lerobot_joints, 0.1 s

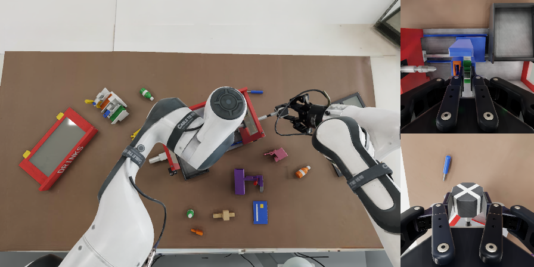R joints 17 8 -14 -121 46 144 37, 643 -304 127, 35 41 -84, -83 -27 -48, 44. L joints -43 32 1 -73 -2 106 122, 558 -46 143, -3 -1 -100, -34 94 0, 12. Camera 451 20 890, 14 -2 -99, 0 -100 2
{"right_j1.pos": 16.9, "right_j2.pos": 8.4, "right_j3.pos": -14.4, "right_j4.pos": -121.0, "right_j5.pos": 46.5, "right_j6.pos": 144.0, "right_j7.pos": 36.7, "right_grip.pos": 50, "left_j1.pos": -43.1, "left_j2.pos": 32.4, "left_j3.pos": 1.2, "left_j4.pos": -73.5, "left_j5.pos": -2.0, "left_j6.pos": 105.8, "left_j7.pos": 121.9, "left_grip.pos": 14}

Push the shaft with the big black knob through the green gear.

{"right_j1.pos": 17.7, "right_j2.pos": 7.9, "right_j3.pos": -14.2, "right_j4.pos": -121.6, "right_j5.pos": 45.1, "right_j6.pos": 144.8, "right_j7.pos": 38.4, "right_grip.pos": 4, "left_j1.pos": -43.1, "left_j2.pos": 32.4, "left_j3.pos": 1.2, "left_j4.pos": -73.5, "left_j5.pos": -2.0, "left_j6.pos": 105.8, "left_j7.pos": 121.9, "left_grip.pos": 0}
